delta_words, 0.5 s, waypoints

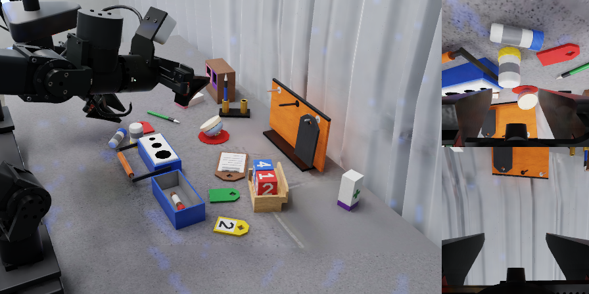R -55 292 712, 72 25 65, -67 -1 74, 83. L -260 524 1007, 72 69 1, 0 -2 100, 55. Camera 611, 0 53 85, 100 0 0

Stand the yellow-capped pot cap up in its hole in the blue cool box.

R right 0 L right 1 down 12 near 6 tipnear 1 cw 2 tipleft 1 close 1
